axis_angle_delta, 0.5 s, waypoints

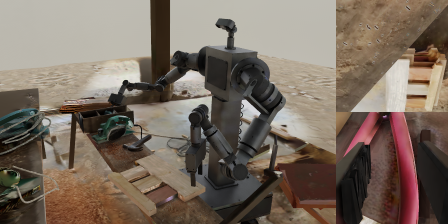R 580 -813 55, 56 40 -73, 55 -83 -3, 30. L 408 548 177, -5 3 -100, -68 -73 1, 96. Camera 939 1617 935, -32 -88 -34, -94 34 0

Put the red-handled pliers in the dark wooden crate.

right position: 1.8 1.1 -2.2; rotation: 0.05 0.08 -1.00 0.6; gripper: 2.5
